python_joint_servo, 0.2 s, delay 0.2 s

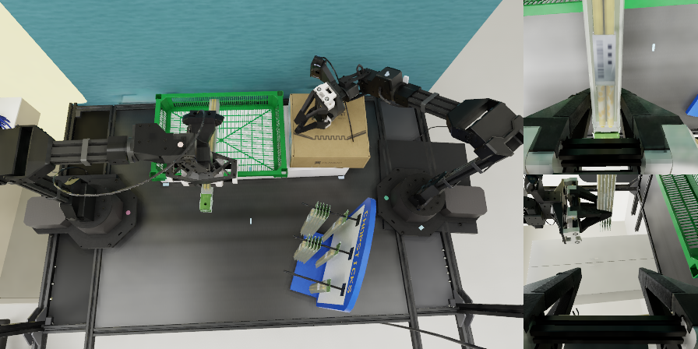R joints -49 -2 34 86 82 -30, 146 -106 250, -50 86 -12, 6 -11 -99, 56. L joints 2 -4 9 0 85 -84, 12 118 228, -1 0 -100, -6 -100 0, 21. Camera -251 1 1032, 33 -1 -95, -4 -100 0
right.servo_j([-0.851, -0.042, 0.594, 1.510, 1.430, -0.530])
right.gripper.move(0.056)
left.servo_j([0.033, -0.073, 0.152, 0.004, 1.492, -1.473])
left.gripper.move(0.021)

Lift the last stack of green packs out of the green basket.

left.servo_j([0.030, 0.014, 0.048, 0.013, 1.506, -1.794])
left.gripper.move(0.000)
